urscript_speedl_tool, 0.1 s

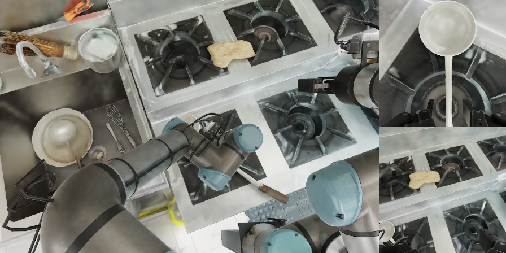R 312 546 309, -2 86 50, 100 0 4, 88. L 100 952 269, -20 96 18, 66 0 75, 45. Camera 1318, 1 94 35, 100 -1 0

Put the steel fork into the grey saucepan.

speedl(in_tool([0.000, 0.000, 0.000, 0.00, 0.00, 0.00]), a=5) # right
rq_move(0) # right
speedl(in_tool([0.060, -0.002, -0.040, 0.02, -0.07, 0.11]), a=5) # left
rq_move(126) # left
